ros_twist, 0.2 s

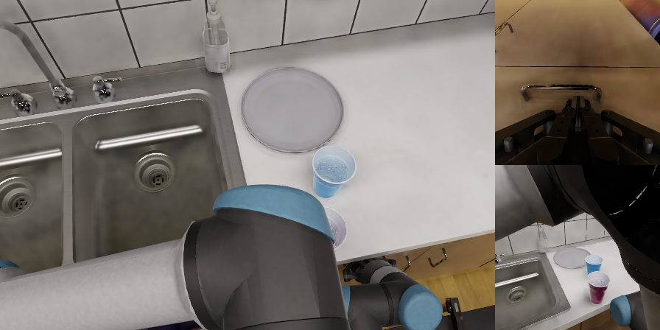R 669 196 -94, 1 52 -85, -100 0 0, 1. Camera 357 -4 890, 9 46 -88, 98 -20 0

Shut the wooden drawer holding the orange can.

twist: {linear: {x: 0.001, y: 0.006, z: -0.001}, angular: {x: 0.02, y: 0.00, z: 0.00}}
gripper: {position: 0.000}
